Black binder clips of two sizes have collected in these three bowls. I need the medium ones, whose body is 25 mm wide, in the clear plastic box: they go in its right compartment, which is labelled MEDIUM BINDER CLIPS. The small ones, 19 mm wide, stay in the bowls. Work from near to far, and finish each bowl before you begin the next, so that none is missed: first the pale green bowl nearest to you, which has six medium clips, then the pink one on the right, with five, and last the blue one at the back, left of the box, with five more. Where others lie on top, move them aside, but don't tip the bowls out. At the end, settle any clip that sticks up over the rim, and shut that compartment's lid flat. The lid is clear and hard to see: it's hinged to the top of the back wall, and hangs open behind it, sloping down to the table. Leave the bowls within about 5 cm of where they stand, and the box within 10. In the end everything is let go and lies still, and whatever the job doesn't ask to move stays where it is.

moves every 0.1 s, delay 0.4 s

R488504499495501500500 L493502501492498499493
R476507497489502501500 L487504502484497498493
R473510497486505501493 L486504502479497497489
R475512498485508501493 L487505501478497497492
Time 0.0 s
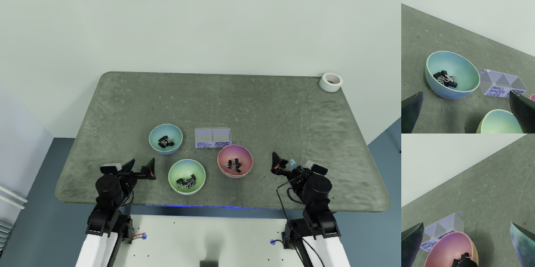C556 R572681349481527595583555501088 L450688348531529591588456484088

R474512498485508501492 L486505500479496498489
R473511497485508501495 L485506500479495498492
R472511496485508501493 L485505500479494499489
R472511496485508501495 L485505500479494499492
R471511496486508500493 L483505500479492500489
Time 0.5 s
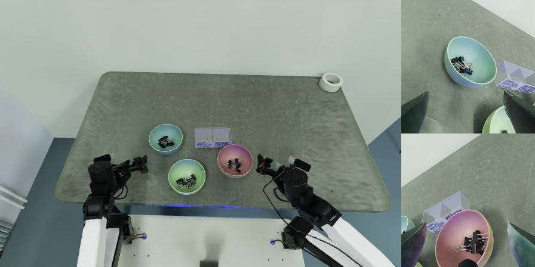C556 R557685347480546587583555490080 L442689350524554580587452506072

R471511496486508500495 L482506500479492501493
R471512496486508499493 L482505500479491501489
R471512496485507499500 L482505500480490502492
R470513494485506499494 L482505500480489502489
R469513493485506499500 L482505499480488503492
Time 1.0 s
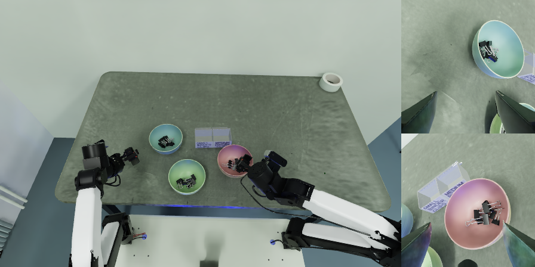C556 R540690346486566574580551470070 L434691351517578560585458531056

R469513493485507498494 L482505499480488503489
R470513494485507498495 L481504499480488504492
R471513493485507497493 L488503498487492503500
R471513493485507497495 L495501497494496501500
R471514492485507496494 L499499497
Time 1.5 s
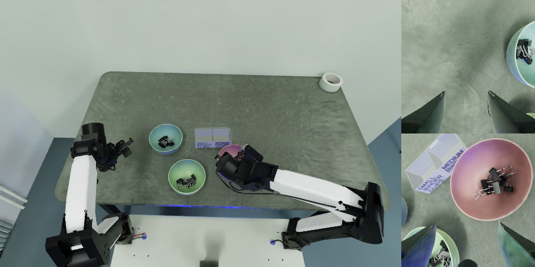C556 R524694345492582557577542451061 L426693353505594534579475556039

R471514492485507496495
R471514492485507495493
R472514492485507495495
R486510493490504495500
R489510493491504495500
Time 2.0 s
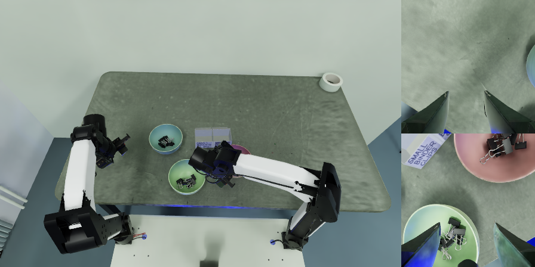C556 R507699343498593537572527436051 L423694352501597524576484563035

R486509494491504495500
R485511494491504494500
R495509495494503494500
R497508495495503495492
R495507496496503496492
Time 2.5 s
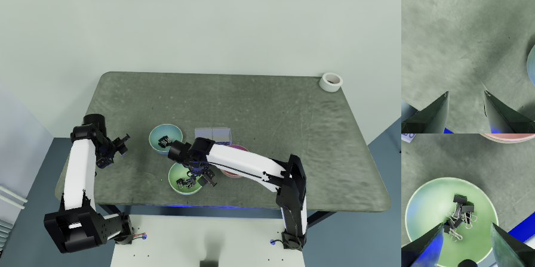C556 R494702342501598521567515427046 L423694352501597524575484564035

R494508496496502496495
R497508496496502496500
R498508496496502496500
R498507496496502496500
R498507497496502496500
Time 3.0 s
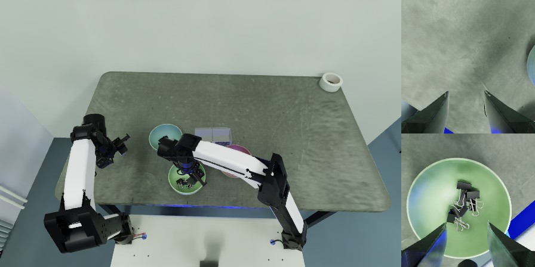C556 R489703341503599513565508424039 L423694352501597523575484564035

R499508497497502496500
R502508497498501496500
R504506498499501496500
R504505498499501496500
R504506498499501496500
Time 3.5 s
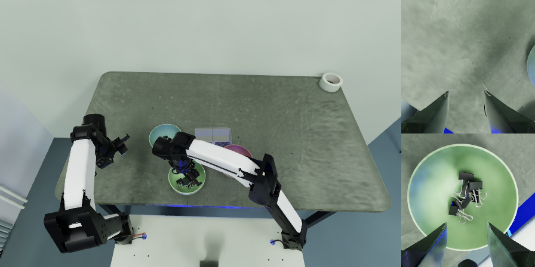C556 R485704340504600508563504423039 L423694352501597523575484564035

R505507498499500496500
R505506498499500496500
R504504499
R502502499
hold
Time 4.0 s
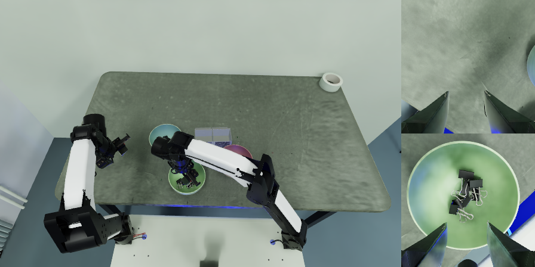C556 R485705340505600507563503422039 L423694352501597523575484564035

hold
hold
hold
R504513500498505503495
R507525498495510505495
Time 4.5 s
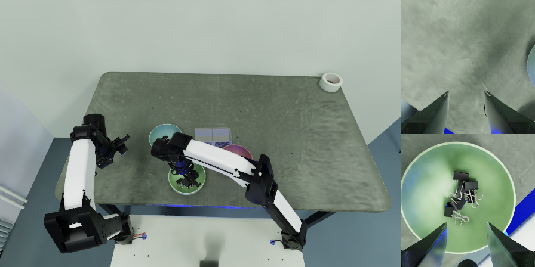C556 R486706340507600506563501422039 L423694352501597523575484564035

R504531499494511507494
R500532500495510508500
R497531499497506506500
R495529500499503505500
R495521501500501504500
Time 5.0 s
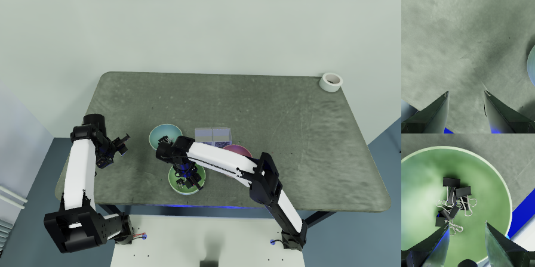C556 R490714339506600501556498417033 L423694352501597523575484564035

R495515501
R496506501
R497501500
R498499500499500501469
R498499500499500501469
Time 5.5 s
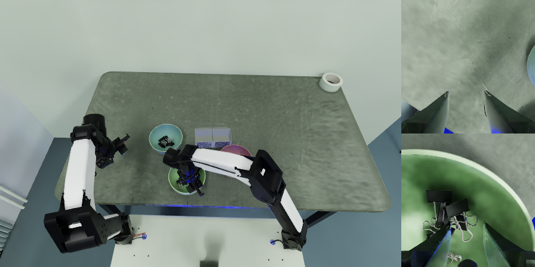C556 R490727339501600500551499414031 L423694352501597523575484564035

R499500499499500501483
R500500499499500500492
R500500499499500500492
R500500499499500501492
R499491500
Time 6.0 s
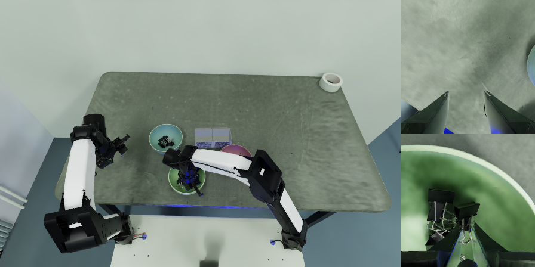C556 R489727339501600500551500414009 L423694352501597523575484564035

R498481500
R493469500
R489462500
R484460499
R483461498
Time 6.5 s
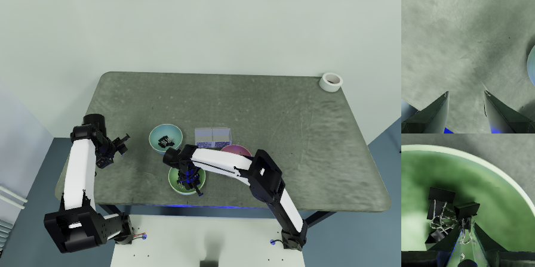C556 R489724339500600499551499414009 L423694352501597523575484564035

R491477497
R502493496
R504502497
R501501499
hold
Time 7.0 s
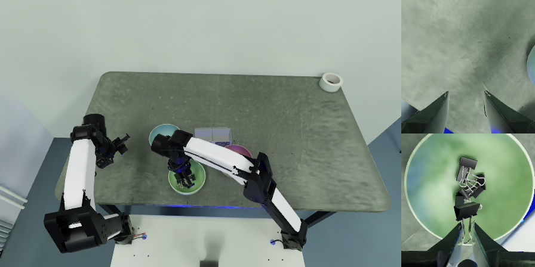C556 R480706341498600500552501414009 L423694352501597523575484564035

hold
R508500511500494501492
R515499522500488502492
R518497531500484503492
R518496532501482504492
R517497529500481504492
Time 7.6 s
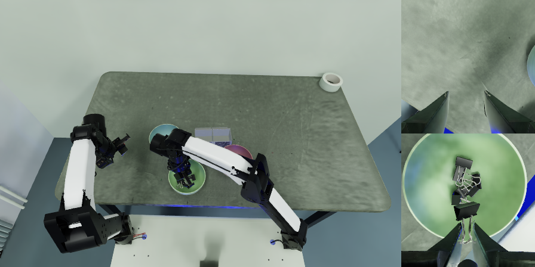C556 R482707340500600498553498415009 L423694352501597523575484564035

R516497529500481504492
R517498530501482503492
R517498530501481504492
R517498530501481504492
R518498531501481504492
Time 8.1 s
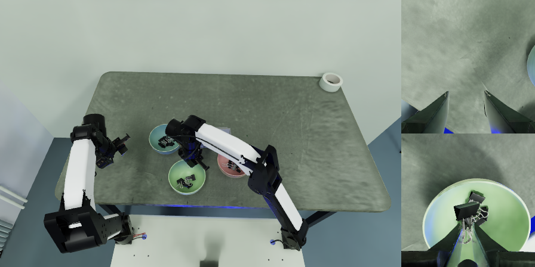C556 R492706355497600497571500430009 L423694352501597523575484564035

R518499530501481503492
R518501529501481503492
R518501528501481503492
R518501529502481504492
R518502529503481504492
